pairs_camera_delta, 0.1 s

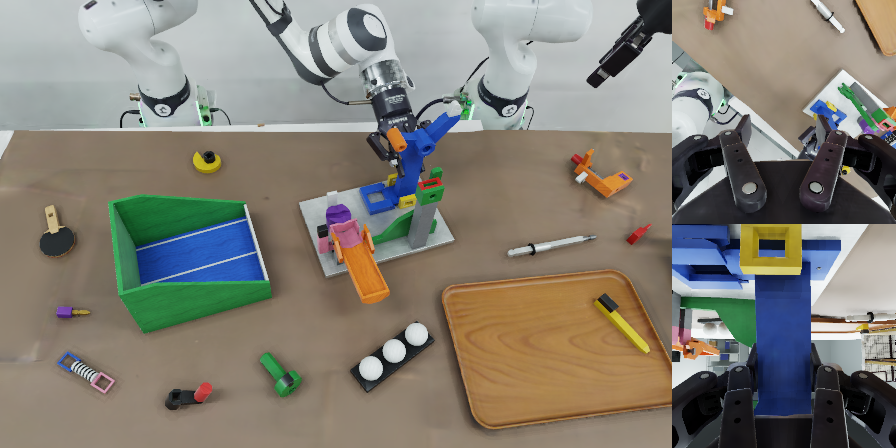R 152 -110 1069, 28 96 -9, 94 -26 21, 40. L 436 -251 871, -30 46 84, -57 62 -54, 64. Camera 896, 2 -58 -82

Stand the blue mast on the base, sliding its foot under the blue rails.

R: position x=-24 y=+4 z=-2 rotation rx=+0.7 ry=-0.2 rz=+0.4 grip=-40 | L: grip=+1
